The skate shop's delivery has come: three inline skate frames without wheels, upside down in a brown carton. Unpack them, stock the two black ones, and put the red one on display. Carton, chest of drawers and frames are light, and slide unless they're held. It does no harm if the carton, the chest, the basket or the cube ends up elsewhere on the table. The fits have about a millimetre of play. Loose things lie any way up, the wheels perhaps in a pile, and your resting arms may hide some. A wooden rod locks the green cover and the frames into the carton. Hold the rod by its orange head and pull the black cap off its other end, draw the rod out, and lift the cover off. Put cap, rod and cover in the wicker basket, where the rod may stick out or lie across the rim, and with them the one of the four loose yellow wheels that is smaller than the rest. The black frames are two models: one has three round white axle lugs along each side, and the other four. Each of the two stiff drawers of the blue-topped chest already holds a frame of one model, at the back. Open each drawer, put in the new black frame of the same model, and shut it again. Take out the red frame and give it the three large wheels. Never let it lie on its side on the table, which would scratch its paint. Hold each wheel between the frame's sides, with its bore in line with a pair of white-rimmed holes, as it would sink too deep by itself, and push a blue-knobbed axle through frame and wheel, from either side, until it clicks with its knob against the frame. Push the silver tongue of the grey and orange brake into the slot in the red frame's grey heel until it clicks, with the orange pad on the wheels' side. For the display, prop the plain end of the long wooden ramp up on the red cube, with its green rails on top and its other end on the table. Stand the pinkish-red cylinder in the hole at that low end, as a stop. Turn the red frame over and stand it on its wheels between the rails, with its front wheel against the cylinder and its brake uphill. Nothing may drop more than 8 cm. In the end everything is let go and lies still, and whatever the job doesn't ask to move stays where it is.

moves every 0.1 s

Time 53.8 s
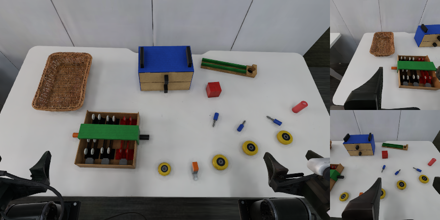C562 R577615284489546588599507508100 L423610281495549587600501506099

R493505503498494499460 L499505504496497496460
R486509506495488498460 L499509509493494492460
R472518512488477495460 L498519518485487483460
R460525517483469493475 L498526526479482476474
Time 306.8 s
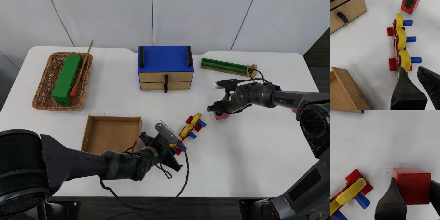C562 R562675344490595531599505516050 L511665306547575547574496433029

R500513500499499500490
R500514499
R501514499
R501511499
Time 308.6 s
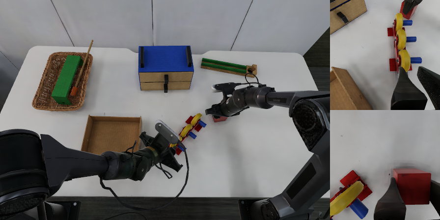C562 R561680344490595530598505517056 L511666306547575547574496433029

R500501500500500500511
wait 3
R501494498
R501488496
R501478493
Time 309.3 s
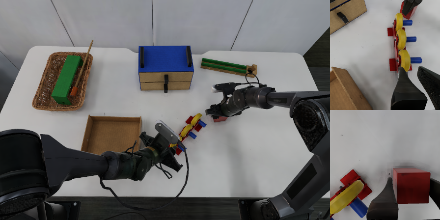C562 R561679343490595530598505518062 L511666306547575547574496433029

R502470491
R505474496500501500494
R508480502500502500494
R521485519502506500500
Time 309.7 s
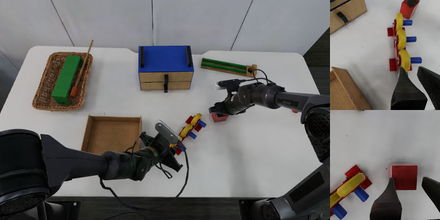C562 R564673342491595530598504517057 L511666306547575547574496433029

R533485537505509501500
R544486551507512501500
R549491555507513501500
R551495556507513501500
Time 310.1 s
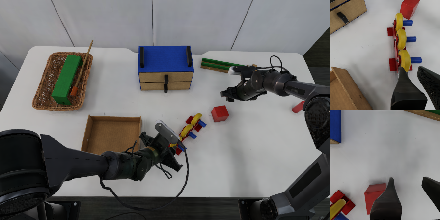C562 R578670359495592538600503505057 L511666306547575547574496433029

R551498557507513501500
R551499558507513501500
R551498558507513501500
R551497556508513501500
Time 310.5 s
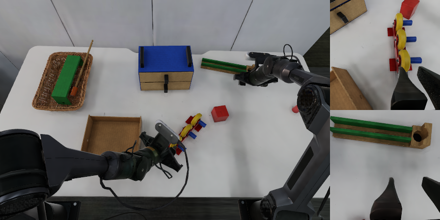C562 R595671379501589546600503491057 L511666306547575547574496433029

R550497555508513501500
R539497543506511501500
R529496533504509501500
R515496517502505501500
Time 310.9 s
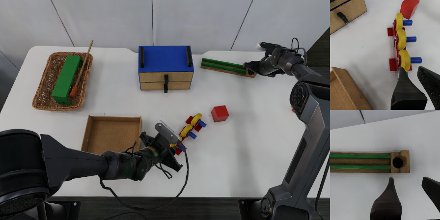C562 R607672394506586551598504480057 L511666306547575547574496433029

R506495508501503501500
R502495503
R501495502
R501495502
